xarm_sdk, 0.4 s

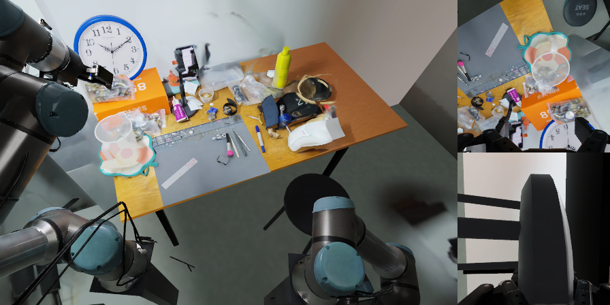R 333 -524 -382, 91 40 6, -5 -2 100, 62. L 367 364 432, 48 -1 -88, 2 100 0, 88. Camera -158 -27 927, 56 3 -83, 7 -100 2
right.set_servo_cartesian([333.0, -524.0, -382.3, 86.8, 0.3, 113.7])
right.set_gripper_position(598)
left.set_servo_cartesian([367.4, 363.9, 431.6, 179.9, 28.9, 179.0])
left.set_gripper_position(850)

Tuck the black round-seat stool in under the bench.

right.set_servo_cartesian([352.0, -510.8, -384.4, 87.2, 0.1, 115.1])
right.set_gripper_position(204)
